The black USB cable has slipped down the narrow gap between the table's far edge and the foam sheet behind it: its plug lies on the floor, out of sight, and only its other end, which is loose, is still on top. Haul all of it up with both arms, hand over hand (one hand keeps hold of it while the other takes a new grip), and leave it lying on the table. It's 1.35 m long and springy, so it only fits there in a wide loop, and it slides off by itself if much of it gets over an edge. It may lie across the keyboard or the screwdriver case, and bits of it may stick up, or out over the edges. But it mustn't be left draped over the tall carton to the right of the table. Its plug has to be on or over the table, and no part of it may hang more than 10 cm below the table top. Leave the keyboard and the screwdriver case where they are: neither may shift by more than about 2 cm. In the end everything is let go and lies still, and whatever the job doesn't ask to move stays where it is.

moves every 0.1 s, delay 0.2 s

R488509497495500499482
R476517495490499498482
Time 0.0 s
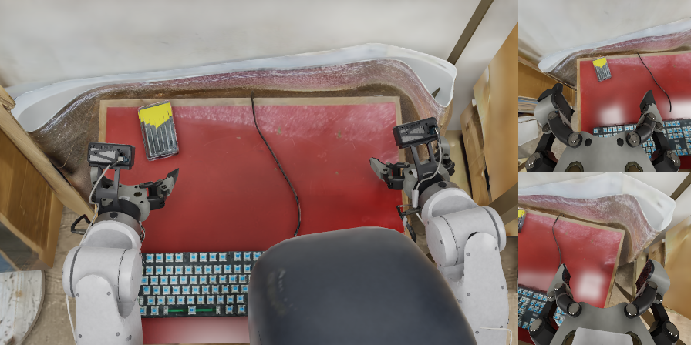C572 R561782349481558579597499524121e585778228 L444773338507553584600499493121e444773214

R470518495490498498489
R470517496490499498482
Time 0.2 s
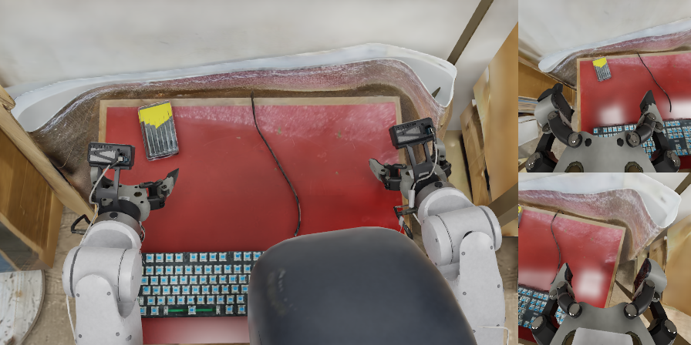C572 R559785348482563576597499524110e584778230 L444773338507553584600499493121e444773214

R468520494489499497483
R470517495490499498490
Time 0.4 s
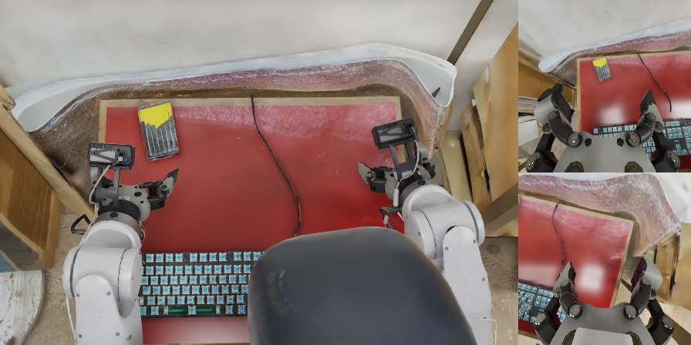C572 R553788347483568571597499525101e581778233 L444773338507553584600499493121e444773214

R470517495490499498482
R470518495489499498483
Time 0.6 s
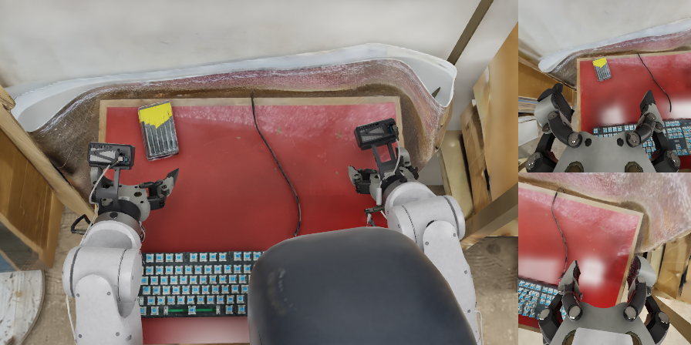C572 R548793345484574565597499525088e578778236 L444773338507553584600499493121e444773214

R470517495490498498490
R471517496490499498482
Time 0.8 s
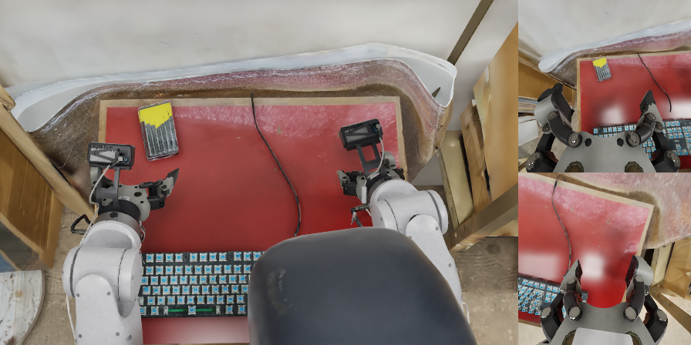C572 R542797344486579559597499525077e575778239 L444773338507553584600499493121e444773214

R470520495489499498483
R470518495490499498490
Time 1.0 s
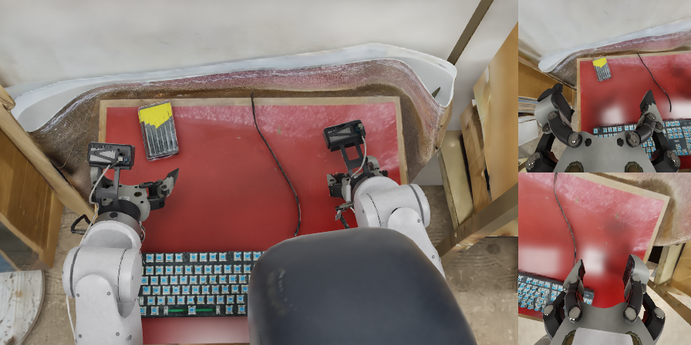C572 R537800343487584553597499526069e572778242 L444773338507553584600499493121e444773214

R471519495490499498484
R468520493490499500485e447489498
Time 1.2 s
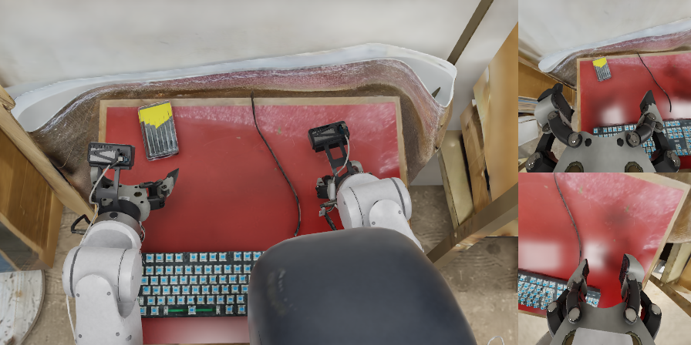C572 R532804342488588547596499527056e566777245 L444773338507553584600499493121e444773214

R468520492491500501491
R483512496495500500500
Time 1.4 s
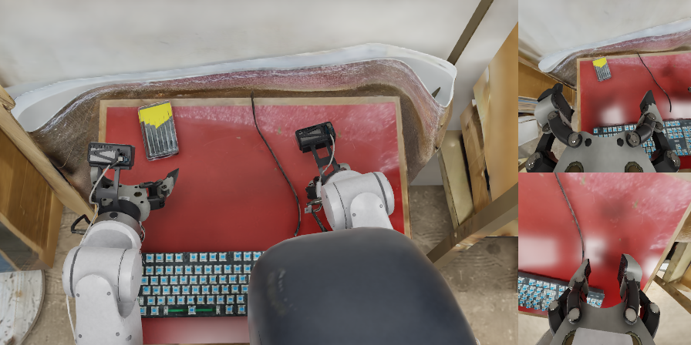C572 R527808341490591541596498528046e556775244 L444773338507553584600499493121e444773214

R488511498497499500492
R490512499499500500492
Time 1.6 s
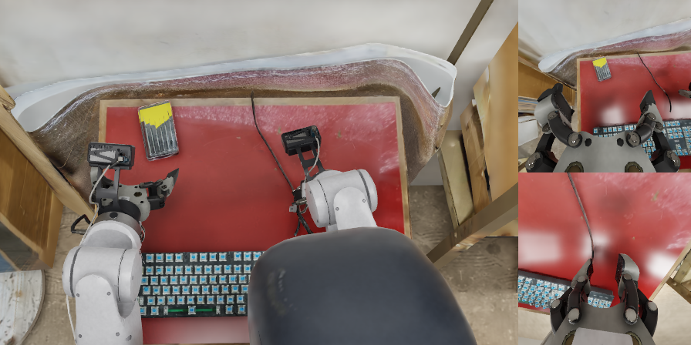C572 R522812340490593536596500527042e551774245 L444773338507553584600499493121e444773214

R490513498499500500495
R492511497
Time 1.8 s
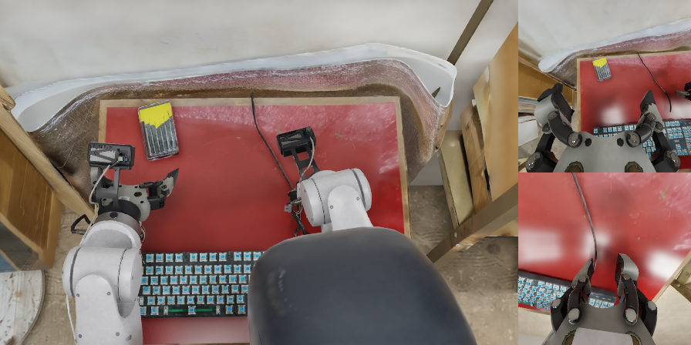C572 R520814339490593535596500528037e550774245 L444773338507553584600499493121e444773214

R493509497e507502504
R494508498e510502506
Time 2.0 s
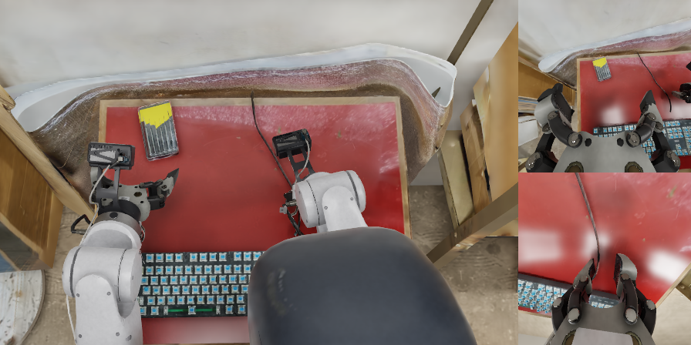C572 R518817339490593534596500528034e550774245 L444773338507553584600499493121e444773214

R498507500499499498500
R497506500
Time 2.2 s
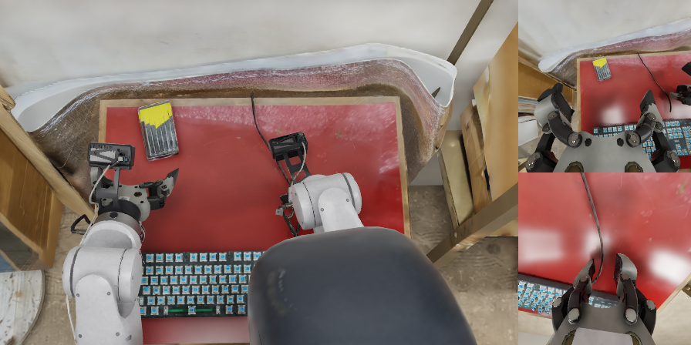C572 R516818338490594534596501527034e551774246 L444773338507553584600499493121e444773214

R496506500
R495505500
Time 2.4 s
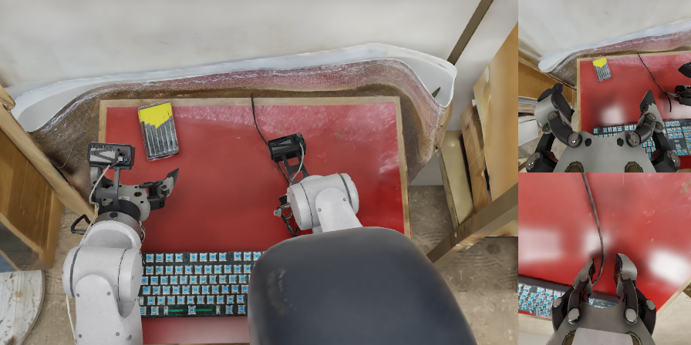C572 R516820338491594533596500528034e552774246 L444773338507553584600499493121e444773214

R497502499e506501503
Re506501503
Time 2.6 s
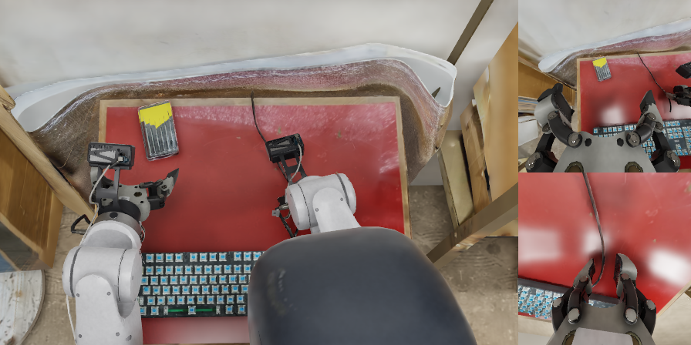C572 R515821338491594533596500528034e552774247 L444773338507553584600499493121e444773214

hold
hold
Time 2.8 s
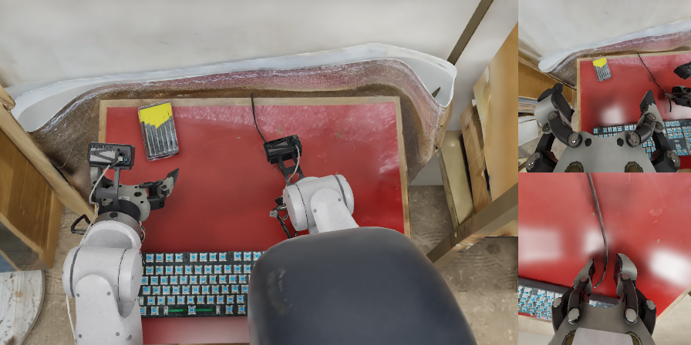C572 R515821338490594533596500528034e553774247 L444773338507553584600499493121e444773214

hold
hold
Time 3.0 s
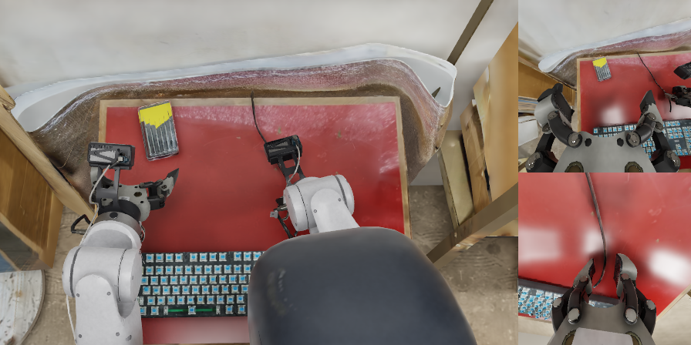C572 R515821338491594533596500528034e553774247 L444773338507553584600499493121e444773214

R500502501
R500506501
R500506500
R500507499500500500495
R500508499500500500495e508502502
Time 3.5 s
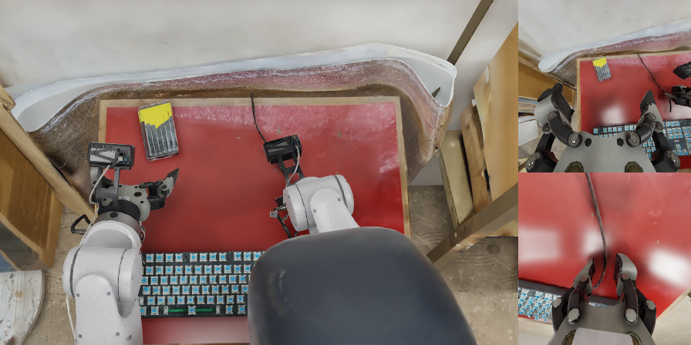C572 R515822338491594533596500528034e554774247 L444773338507553584600499493121e444773214

R501508498e509502503
R502507500
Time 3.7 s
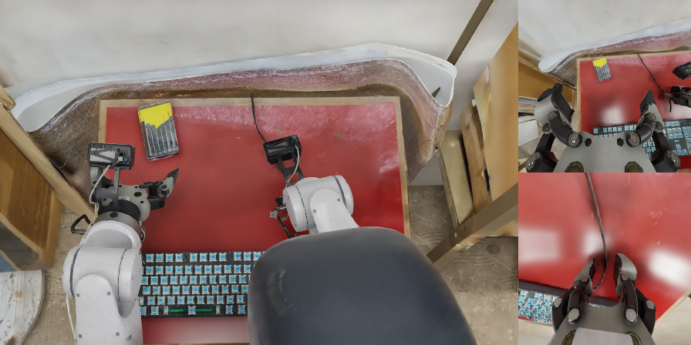C572 R514823338490594533596500528032e554774247 L444773338507553584600499493121e444773214

R501507501
R500506500
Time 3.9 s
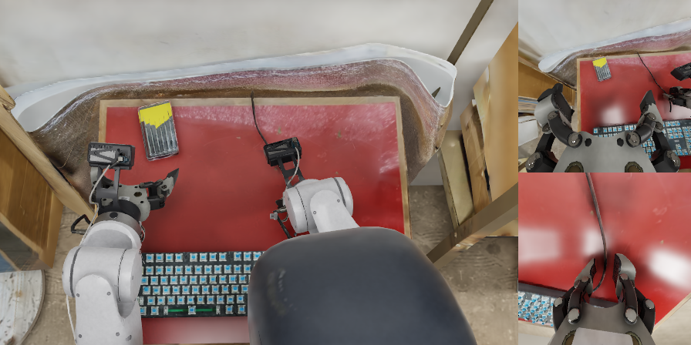C572 R515824338491594533596500528030e556775248 L444773338507553584600499493121e444773214

R500507499
R500508499
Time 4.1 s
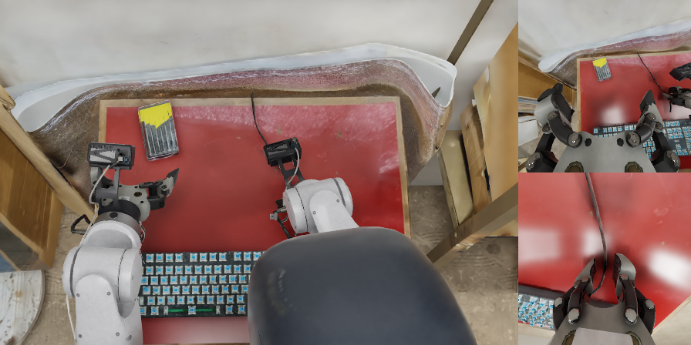C572 R515825338491594533596500528030e556775248 L444773338507553584600499493121e444773214

R501507499e506501503
R501507499e507501503
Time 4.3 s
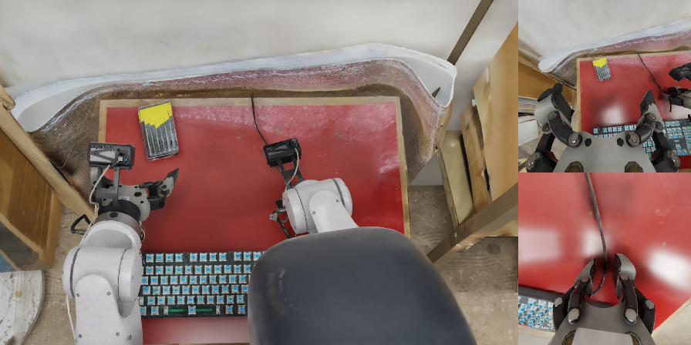C572 R515826339491594534596499528030e556775248 L444773338507553584600499493121e444773214

R500500500
R500500500500500500500
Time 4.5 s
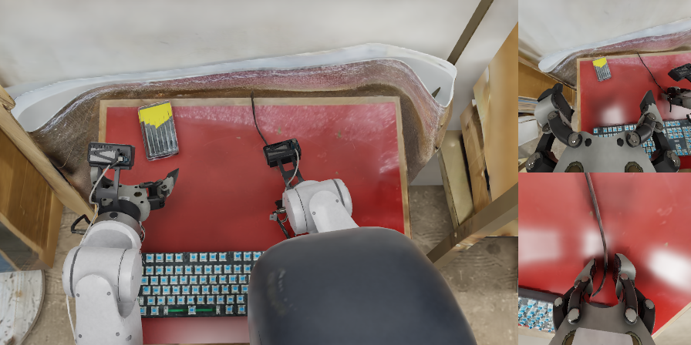C572 R514827339490594534596500528030e557775248 L444773338507553584600499493121e444773214

hold
hold
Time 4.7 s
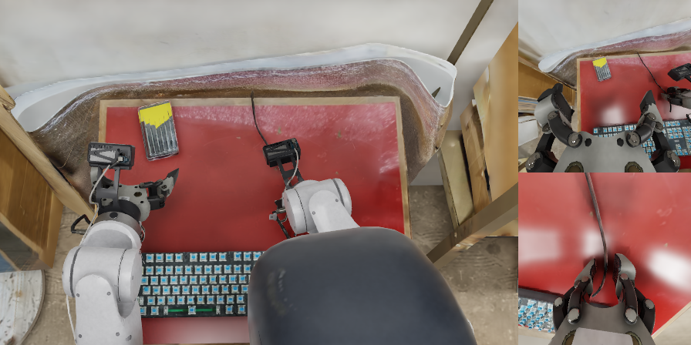C572 R514827339490594534596500528030e558775249 L444773338507553584600499493121e444773214

R500501500499500500470
R500500500498500500470
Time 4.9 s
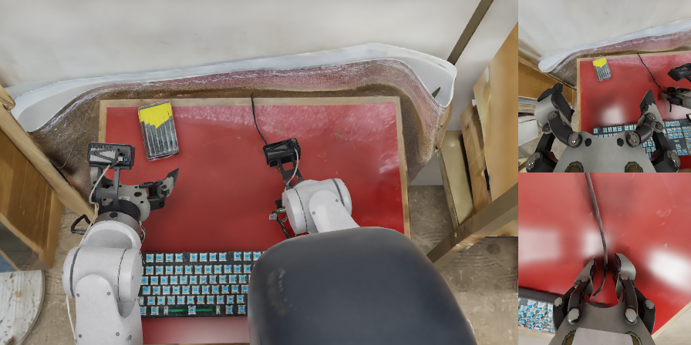C572 R514827339490594534596500528030e558775249 L444773338507553584600499493121e444773214

R500500500499500500483
hold
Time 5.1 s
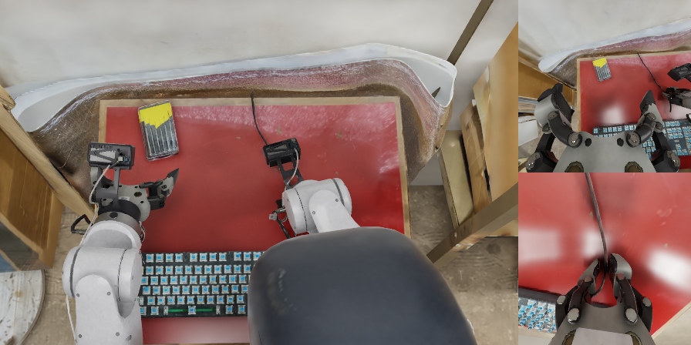C572 R514827339490594533596500528011e558775249 L444773338507553584600499493121e444773214

hold
hold
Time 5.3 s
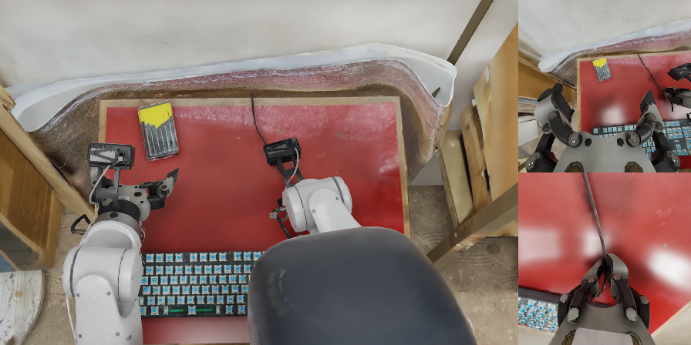C572 R514827339490594533596500528005e557775249 L444773338507553584600499493121e444773214

R501489497
R503478494
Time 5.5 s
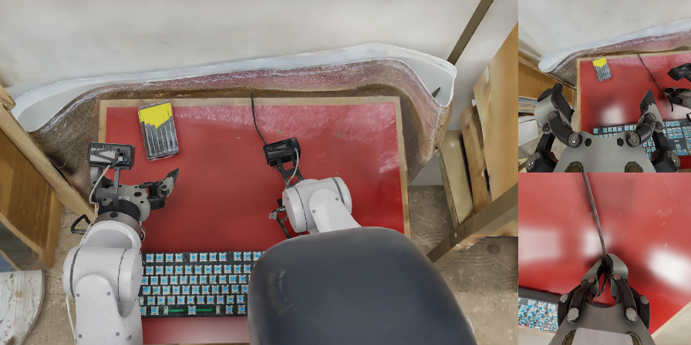C572 R514827339490594533596500528005e557775249 L444773338507553584600499493121e444773214

R504470489502498500496
R506469484503495501496
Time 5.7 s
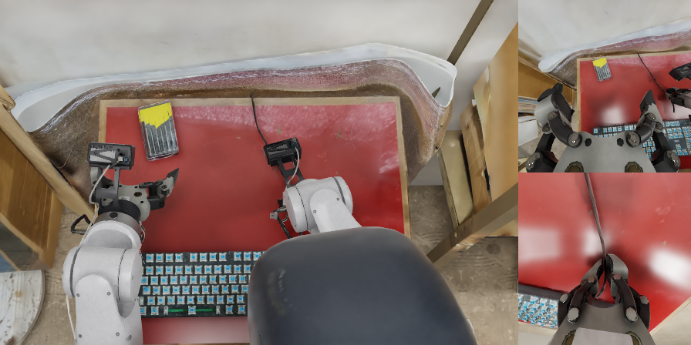C572 R515824338490594532596500528005e558775249 L444773338507553584600499493121e444773214

R504482489502497501496
R500495495e489499490
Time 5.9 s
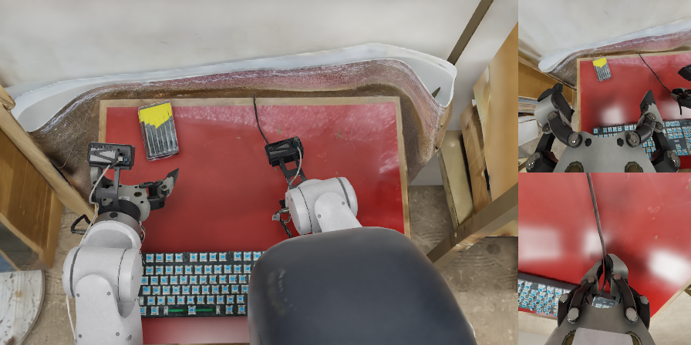C572 R516818336490594534595500531005e558775247 L444773338507553584600499493121e444773214

R500501498e494499497
hold
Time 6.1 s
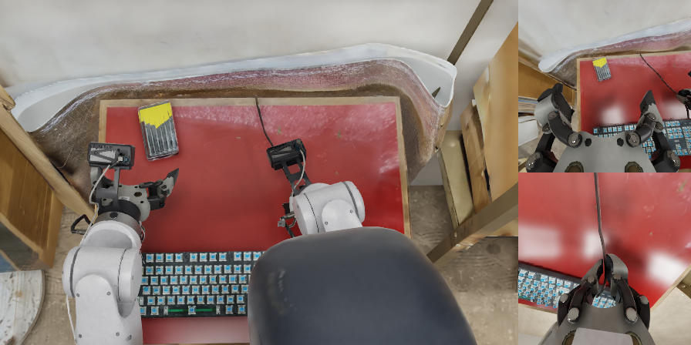C572 R516815334488593535595500532005e556776243 L444773338507553584600499493121e444773214

hold
hold
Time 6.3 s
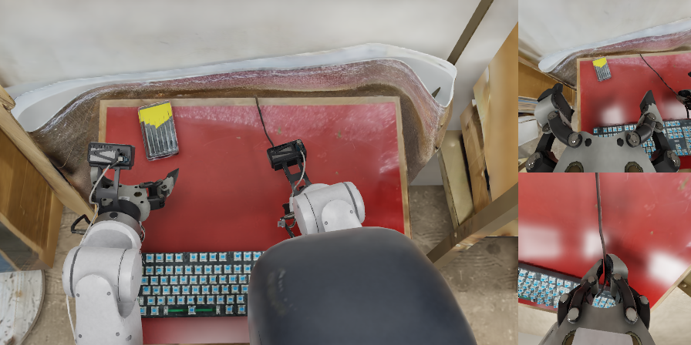C572 R516815334488593534595500532005e555775243 L444773338507553584600499493121e444773214

hold
R503494493504496501496 L512505508496499497460
R506487486508491503496 L524510515492499493460
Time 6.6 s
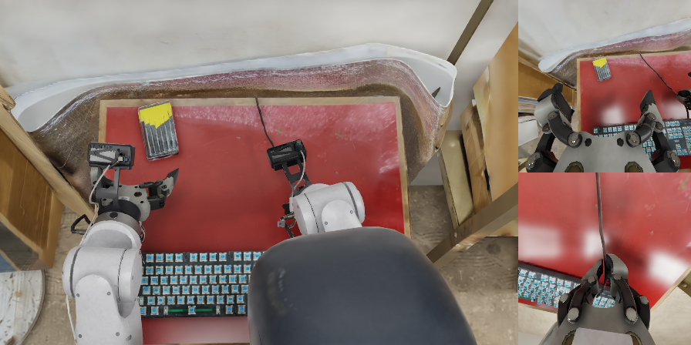C572 R516815334488593534595500532005e555775242 L444773338507553584600499493121e445773215

R505491487506493502496 L522505514495500494461
R507491485506493502496 L520505515495500494480
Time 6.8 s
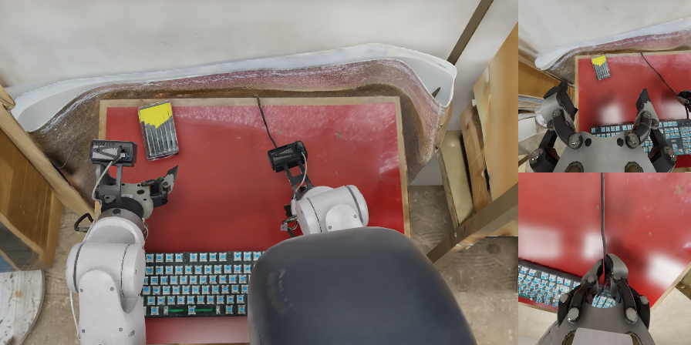C572 R517813332485591538593501535004e556776240 L446775340507557582600496494099e446774217

R506486481508490504496 L525510517492499493492
R507491485506493502496 L521506514494499495500
